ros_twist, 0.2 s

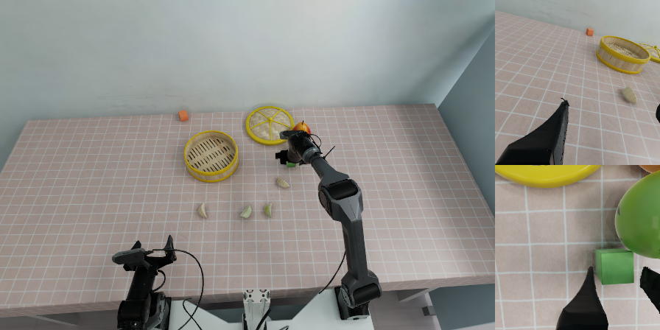R 509 -187 35, 28 -4 -96, -8 -100 2, 55. L 171 297 127, 93 -1 -36, 6 -98 19, 100. Camera -159 10 1023, 56 -1 -83, -5 -100 -2

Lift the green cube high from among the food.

right_twist: {linear: {x: 0.008, y: 0.004, z: -0.021}, angular: {x: 0.00, y: 0.00, z: 0.00}}
right_gripper: {position: 0.055}
left_twist: {linear: {x: 0.000, y: 0.000, z: 0.000}, angular: {x: 0.00, y: 0.00, z: 0.00}}
left_gripper: {position: 0.100}
